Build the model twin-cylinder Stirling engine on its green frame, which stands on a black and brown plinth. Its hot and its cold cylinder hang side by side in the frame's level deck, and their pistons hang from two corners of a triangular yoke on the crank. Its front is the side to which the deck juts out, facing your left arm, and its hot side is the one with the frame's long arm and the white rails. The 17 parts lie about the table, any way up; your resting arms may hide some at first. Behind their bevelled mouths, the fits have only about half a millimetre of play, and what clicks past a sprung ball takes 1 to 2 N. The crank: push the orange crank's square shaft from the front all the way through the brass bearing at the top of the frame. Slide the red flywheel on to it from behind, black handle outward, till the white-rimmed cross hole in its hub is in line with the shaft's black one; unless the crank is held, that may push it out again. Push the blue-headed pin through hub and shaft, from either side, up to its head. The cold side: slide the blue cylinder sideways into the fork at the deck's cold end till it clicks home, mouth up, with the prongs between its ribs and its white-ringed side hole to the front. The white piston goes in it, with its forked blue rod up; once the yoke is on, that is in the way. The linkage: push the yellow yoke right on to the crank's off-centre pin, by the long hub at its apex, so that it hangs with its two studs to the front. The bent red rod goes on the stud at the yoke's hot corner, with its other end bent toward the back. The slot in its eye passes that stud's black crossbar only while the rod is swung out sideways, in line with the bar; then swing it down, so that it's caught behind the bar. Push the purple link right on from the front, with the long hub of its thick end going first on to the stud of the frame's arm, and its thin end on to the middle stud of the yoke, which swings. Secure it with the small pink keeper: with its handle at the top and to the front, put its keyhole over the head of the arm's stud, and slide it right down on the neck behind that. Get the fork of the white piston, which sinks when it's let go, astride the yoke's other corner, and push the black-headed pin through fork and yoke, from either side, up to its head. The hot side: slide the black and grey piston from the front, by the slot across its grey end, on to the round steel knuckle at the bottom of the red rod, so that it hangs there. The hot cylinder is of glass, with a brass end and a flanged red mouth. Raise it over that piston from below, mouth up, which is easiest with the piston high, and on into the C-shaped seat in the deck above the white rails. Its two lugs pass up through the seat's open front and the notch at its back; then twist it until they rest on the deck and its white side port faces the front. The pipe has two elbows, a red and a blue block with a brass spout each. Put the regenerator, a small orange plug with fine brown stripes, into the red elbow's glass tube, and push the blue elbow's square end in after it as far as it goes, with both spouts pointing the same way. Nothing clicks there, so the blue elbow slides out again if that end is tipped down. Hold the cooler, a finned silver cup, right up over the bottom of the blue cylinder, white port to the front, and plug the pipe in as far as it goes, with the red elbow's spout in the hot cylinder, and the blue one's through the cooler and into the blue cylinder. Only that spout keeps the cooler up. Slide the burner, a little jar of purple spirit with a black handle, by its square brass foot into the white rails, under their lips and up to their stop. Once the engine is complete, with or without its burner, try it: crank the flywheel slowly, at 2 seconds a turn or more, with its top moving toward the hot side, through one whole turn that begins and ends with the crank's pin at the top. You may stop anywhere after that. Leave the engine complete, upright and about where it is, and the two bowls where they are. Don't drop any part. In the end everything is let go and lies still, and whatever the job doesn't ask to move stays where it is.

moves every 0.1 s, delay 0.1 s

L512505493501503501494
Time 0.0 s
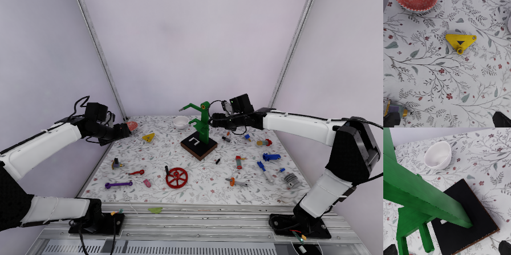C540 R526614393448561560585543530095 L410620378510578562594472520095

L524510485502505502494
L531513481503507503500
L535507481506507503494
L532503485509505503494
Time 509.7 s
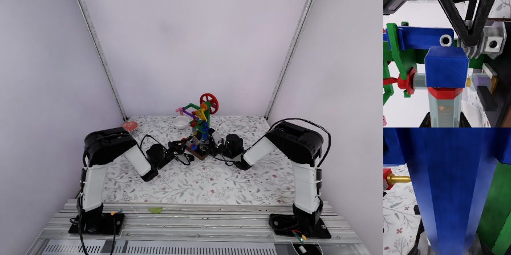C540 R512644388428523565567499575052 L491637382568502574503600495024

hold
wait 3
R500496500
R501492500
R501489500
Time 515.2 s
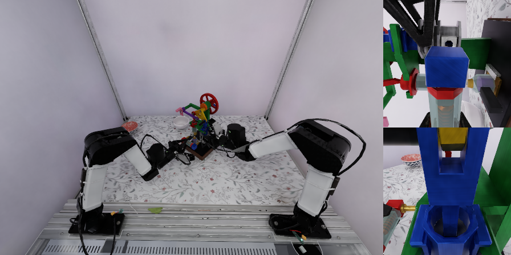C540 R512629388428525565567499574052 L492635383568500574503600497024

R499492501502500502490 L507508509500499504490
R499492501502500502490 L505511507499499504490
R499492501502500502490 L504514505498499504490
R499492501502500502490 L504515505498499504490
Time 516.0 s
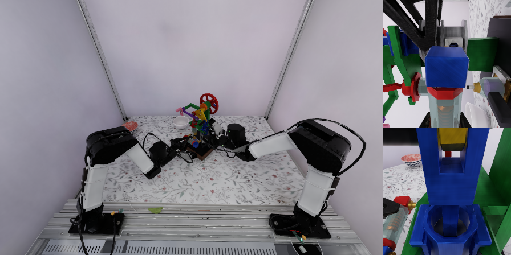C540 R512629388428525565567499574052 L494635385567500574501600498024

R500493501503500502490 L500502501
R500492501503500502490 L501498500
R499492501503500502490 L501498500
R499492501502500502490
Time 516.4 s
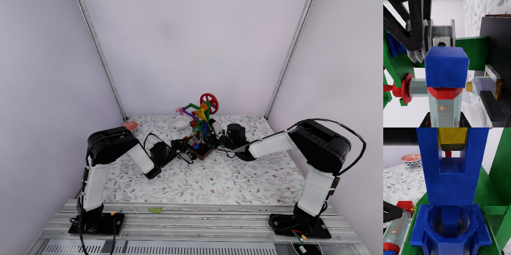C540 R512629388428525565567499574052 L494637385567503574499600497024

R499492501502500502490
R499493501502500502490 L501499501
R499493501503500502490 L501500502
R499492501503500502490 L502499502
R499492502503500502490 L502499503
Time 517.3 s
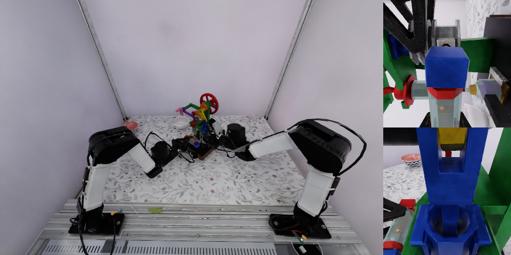C540 R512629388428525565567499574052 L495636386567501574500600498024

R499492502503500502490 L501501503
R499493501503500502490
R499493501503500502490
R499493501503500502490
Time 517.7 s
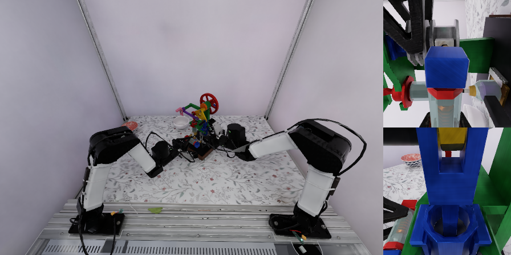C540 R512629388428525565567499574052 L496636387567502574500600498024

R499493501503500502490
R499492501503500502490
R499492501503500502490
R499492501503500502490
R499493501503500502490
R499492501503500502490
R499492501503500502490
R499492501502500502490
R499492501502500502490
R499493501502500502490 L503499500
R499492501503500503490 L506498502500499499490
R499492501503500503490 L508497504
R499492502503500503490 L509497505
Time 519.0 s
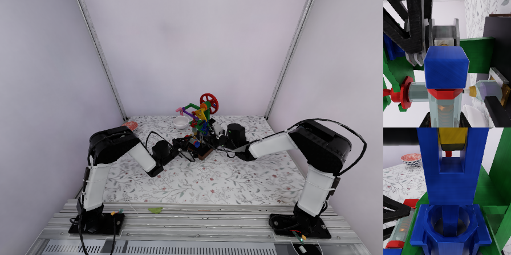C540 R512629388428525565567498574052 L496636388567502574499600498024

R499492502503500503490 L509497506
R499492502503500502490 L508497506
R499492501503500502490 L506497505
R499492501503500502490 L506498505
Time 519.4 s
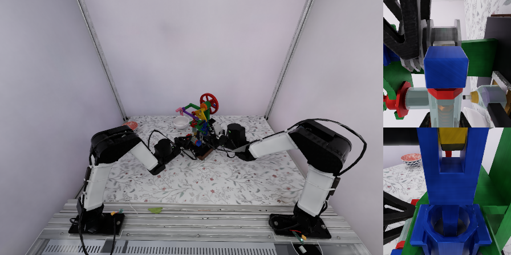C540 R512629388428525565567498574052 L498636390567503574499600497024

R499492501503500503490 L506497505
R499492502503500503490 L505498505
R499492501503500503490 L504497503
R498492501503499503490 L503497502
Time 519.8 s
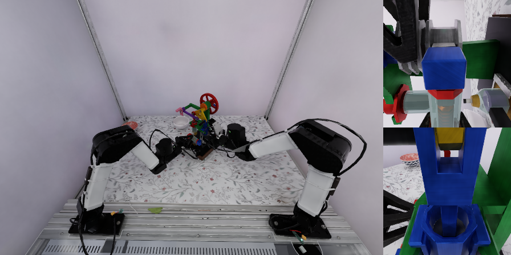C540 R512629388429525566568498574052 L499636391567503574499600497024

R498492501503499503490 L503497502
R498492501503499503490 L503497502
R498492500503499503490 L503497502
R498492500503499503490 L503497502
R498492500503499503490 L503497502
R498492500503499503490 L503497502
R498492500503499503490 L503497502
R498492500503499503490 L503497502
R498492500503499503490 L503497502
R498492500503499503490 L503497502
R498492500503499503490 L503497502
R499496500501500501509 L502499501501500499509
R500501500500500500500 L500501499500500500500
R500500500500500500528 L500500499500500500534
R501500501500500500528 L500500499500500500534
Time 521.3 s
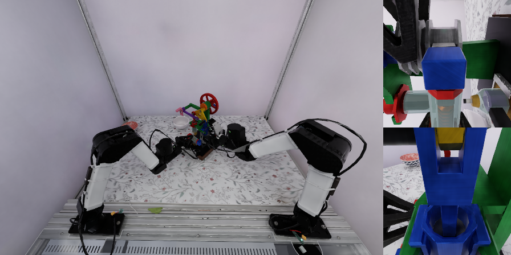C540 R512628388428523566567498574057 L499636391567503575499600497030

R503511500497501497519 L500501499500500500522
R507548498488503490500 L499505498
R507575499481503485500 L498507498
R507582500479504483500 L499507498
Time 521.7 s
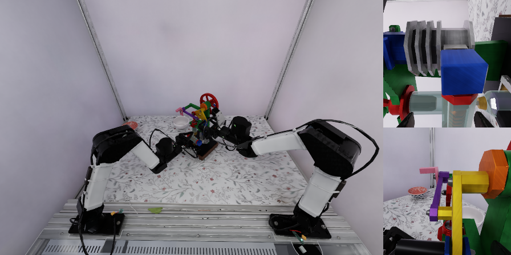C540 R510608388425502566566495575080 L500635391567500575501600499057

R508581500479504483500 L499507498
R507578498480503484500 L499507498
R512564494483503486500 L496507494
R515542490487502489500 L494507490
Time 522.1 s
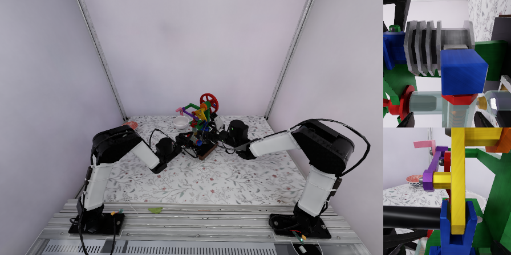C540 R511620389426512566566496575080 L500635391567501575501600499057

R520521484491502493500 L490507486
R523507479494501495500 L488501483
R529494482492500500500 L480495477
R533485490490499504500 L474488471
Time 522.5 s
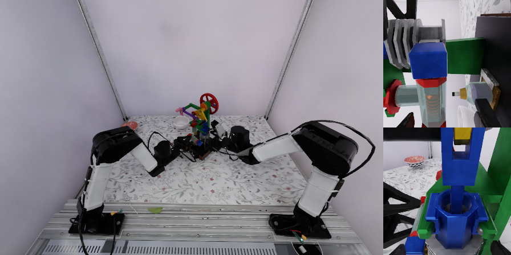C540 R515628384427522565567498575080 L496641388567506574497600495057

R532488501485497508494 L470482466503500497500
R527496504481495509494 L470479465504500496500
R517504501480493508500 L475480468504500495500
R513503502478491509500 L486482479504500496500
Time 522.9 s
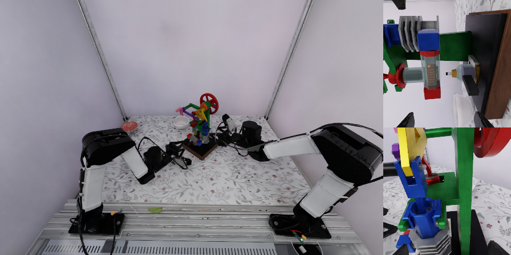C540 R526622386427520565568509573074 L486641378567508574495600494057

R512496506477490512500 L495485489504500496500
R513489512476490515493 L500486495503499496500
R511487515476490517493 L500488496502499497500
R508493514474490517492 L500491496
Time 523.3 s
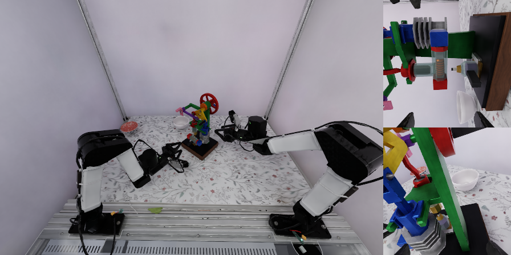C540 R532619390422520559562529573070 L484639375567505574497600496057

R506498513472489516500 L500492496
R504497514472489516494 L500493497
R504493515473489517500 L500495498
R502492515473490517494 L500498499
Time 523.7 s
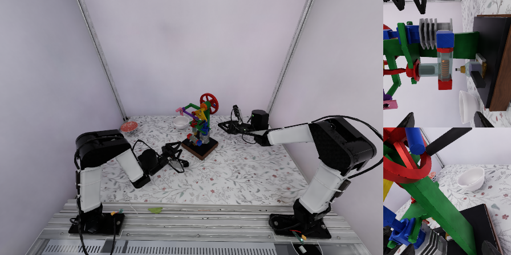C540 R535617397415518550551553568062 L484637374567503575499600497057

R502492515473490517500
R501490516473490517494
R500488517473490518500
R499486518473490518494
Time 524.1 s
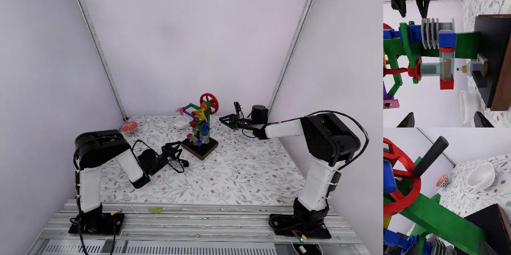C540 R536614404410513542537573557055 L484636374566503575499600497057

R498484518474491518500
R497480518475491518494
R497478519476492518500
R497477518477492517494
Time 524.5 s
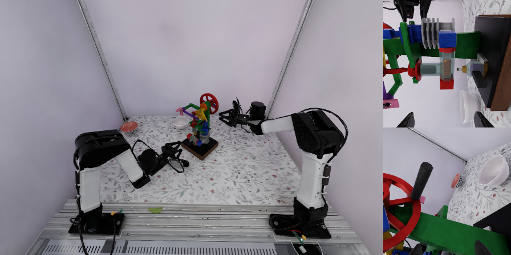C540 R535611411406506534520589540048 L484636374566503575499600497057

R498478516479493516500
R498480513482494513500
R499481511485494511500
R499483509487495508500
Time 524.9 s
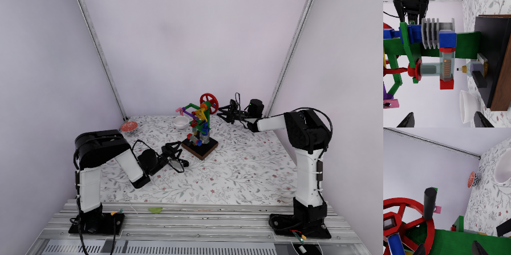C540 R533607416404497529504597524044 L484636374566503575499600497057

R499485509489496507500
R499487508490496506500
R499488508490497506500
R498489508490497505500
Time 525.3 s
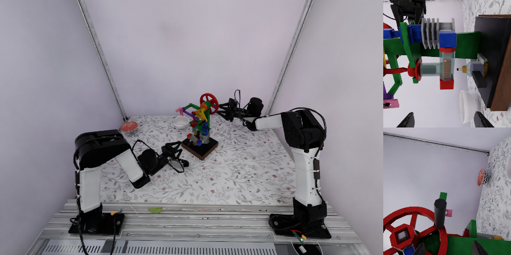C540 R533604419404492527496599516044 L484636374566503575499600497057

R499491506492497503500
R499492505495498502500
R499494503496498501500
R500496503497498500500
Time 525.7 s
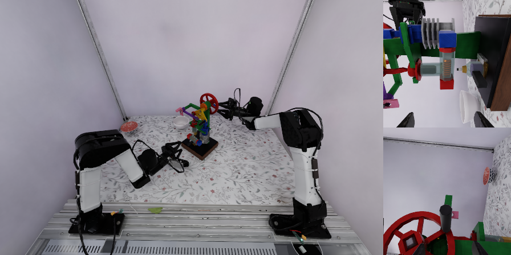C540 R533602420404489526492599511044 L484636374566503575499600497057

R499497503497498499500
R500498503497499499500
R500499503497499499500
R500503502496500499500
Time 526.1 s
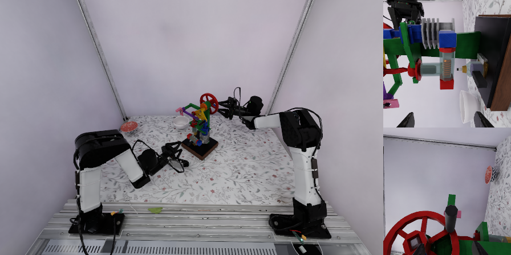C540 R532600420404489524492599512044 L484636374566503575499600497057

R500503502497500499500
R501503501
hold
hold
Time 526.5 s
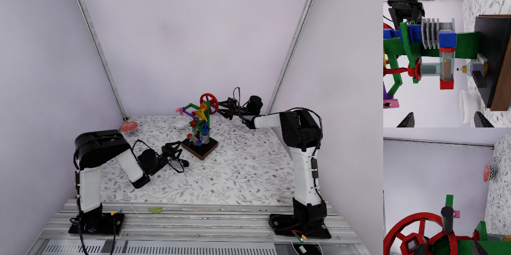C540 R532601420403491524492599508044 L484636374566503575499600497057

hold
R501498500
R501498500
R501498500
R501498500
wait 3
R491497503
R484496506
R479496507
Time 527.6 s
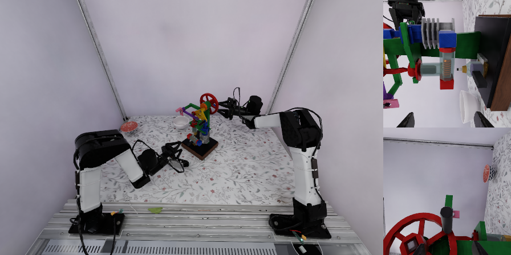C540 R532601421404490525493599509044 L484636374566503575499600497057

R478501509
R477508507496501500500
R482510506495502500500
R485510506496502500500
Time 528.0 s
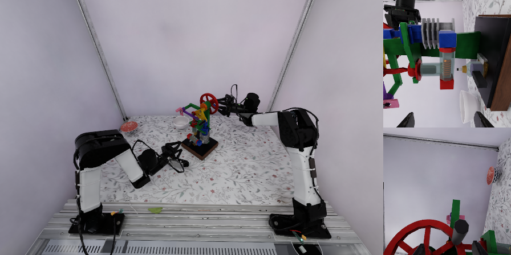C540 R528598422403489524492599512044 L484636374566503575499600497057

R487508507496502500500
R486506507497502500500
R484506506497501500500
R484507505497501500500
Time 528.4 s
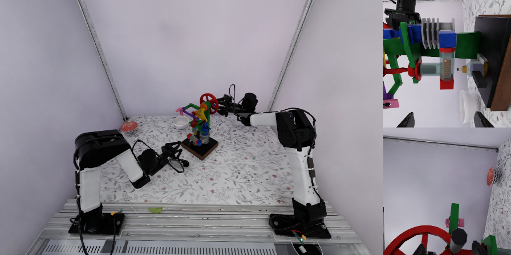C540 R526598423404489524492599511044 L484636374566503575499600497057

R486507504497501500500
R489508504497501499500
R492508503497501499500
R493507503497501500500
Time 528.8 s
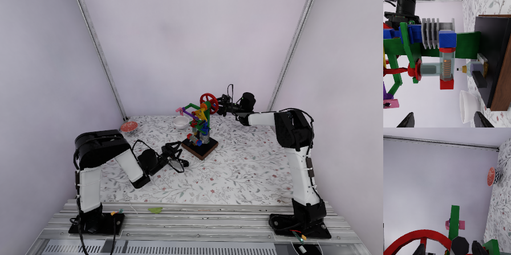C540 R523598424404490524492599511044 L484636374566503575499600497057

R493508503497501500500
R493508502497501500500
R494507502
R495504501
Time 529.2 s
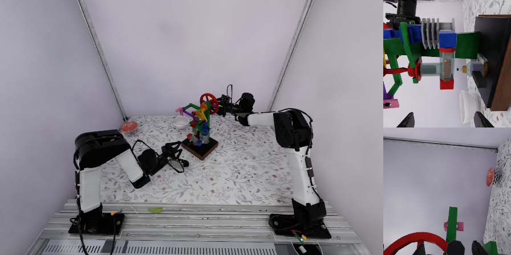C540 R522599424404490525492599510044 L484636374566503575499600497057

R498501501
hold
hold
R501499500500500500460
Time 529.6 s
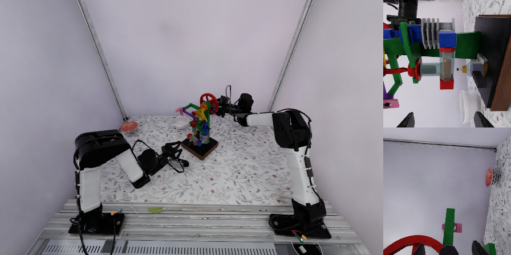C540 R521600425404491525493599509044 L484636374566503575499600497057

R501499500500500500460
R501499500500500500473
R501499500500500500485
R501499499500500500486
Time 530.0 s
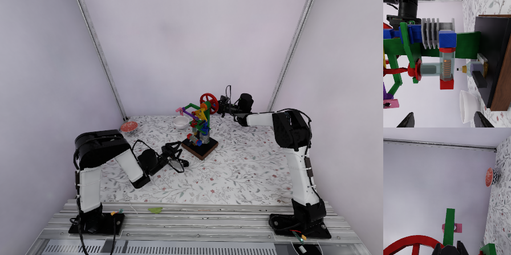C540 R521600425404491525493599509015 L484636374566503575499600497057

R500499499500500500486
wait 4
R506503495
R512507490
R516509484
R518509479
R520505477
R521501477
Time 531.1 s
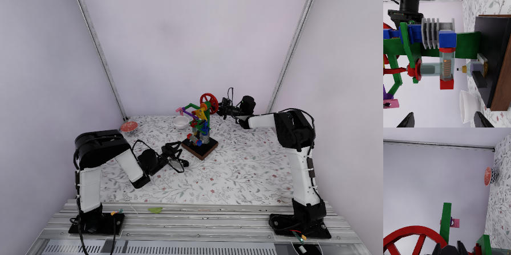C540 R524602422404490527492599508015 L484636374566503575499600497057

R522496476
R522491476
R521486477
R520482478
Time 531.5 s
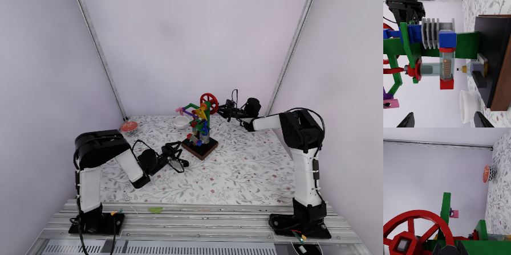C540 R529602417404491527493599508015 L484636374566503575499600497057

R518477479
R517472480
R513475484
R509479487
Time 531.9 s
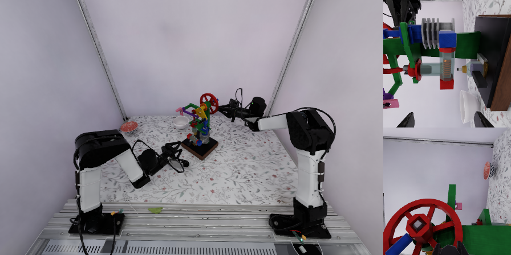C540 R534599413404492526493599508015 L484636374566503575499600497057

R506484490
R504486491
R504486492
R503487492
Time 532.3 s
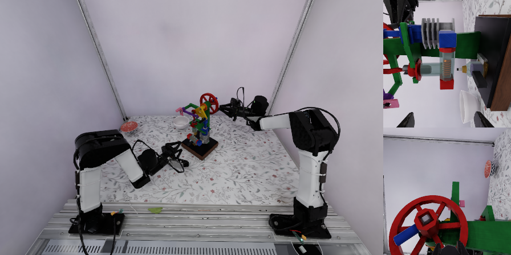C540 R535597412404492526493599507015 L484636374566503575499600497057

R502491494
R500496497
R498501498
R498503499
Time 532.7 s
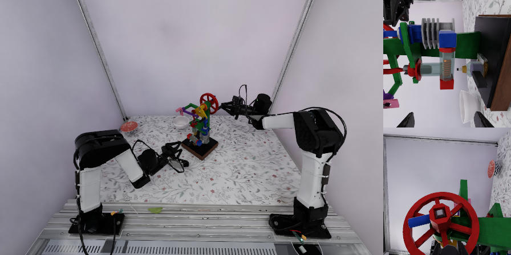C540 R536594411404490526492599508015 L484636374566503575499600497057

R498503499
R499504500
R499504500
R500504501
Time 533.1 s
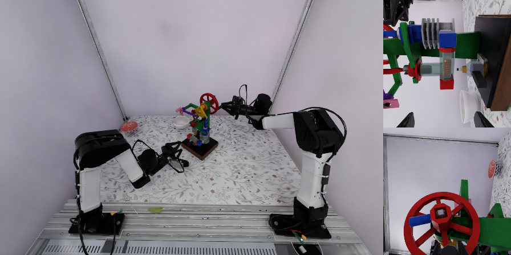C540 R536593411404490526492599509015 L484636374566503575499600497057

R500504501
R500504501
R499504501
R499504501
R501496501
R503488501
R502481501
R499474500
R496466501
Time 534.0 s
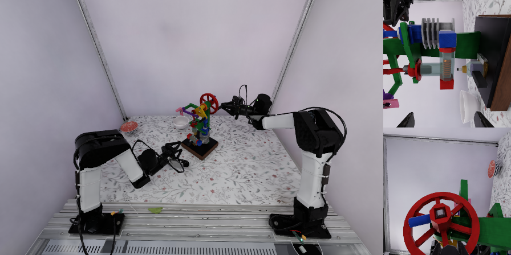C540 R536594411404491526492599508015 L484636374566503575499600497057

R495458502
R493453505
R490453508503502501490
R485457512502503501490
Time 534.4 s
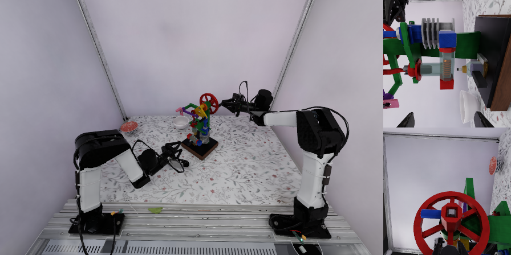C540 R536588411403491523493599508015 L484636374566503575499600497057

R482468516500503501490
R481479517498503500490
R481486519
R480491520
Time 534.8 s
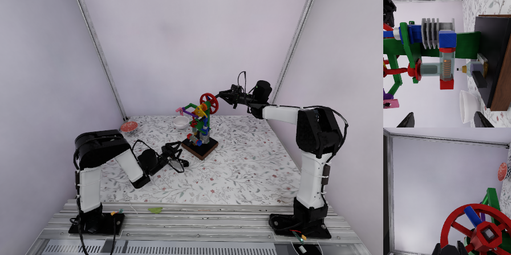C540 R532578415404490525492599510015 L484636374566503575499600497057

R478494521
R478499521
R478503520
R479508520
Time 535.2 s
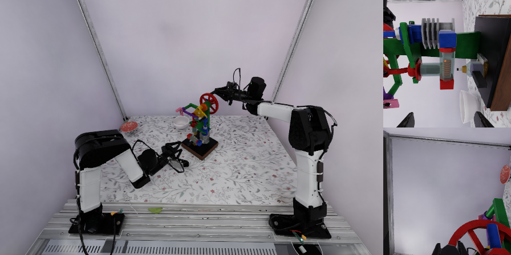C540 R527576419404490524492599510015 L484636374566503575499600497057

R480511520
R481516518
R482519517
R485523515
